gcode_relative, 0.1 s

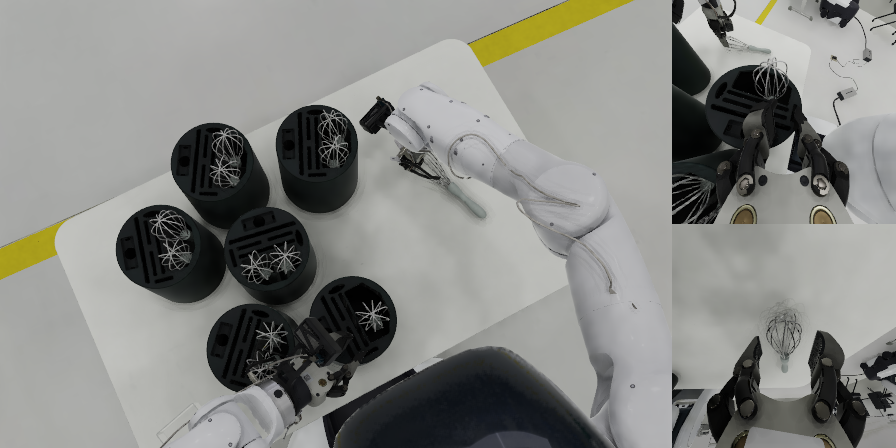R 510 -296 48, -1 -15 -99, 39 -91 14, 67. L 215 6 239, 15 -88 -45, -93 -27 23, 21. Camera 225 34 1227, 19 -9 -98, -42 -91 0

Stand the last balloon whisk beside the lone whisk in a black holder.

T1 G91 G1 X0.3 Y-0.4 Z-3.3 A0.0 B0.0 C0.0 S67.8
T2 G91 G1 X0.0 Y0.0 Z0.0 A0.0 B0.0 C0.0 S21.5
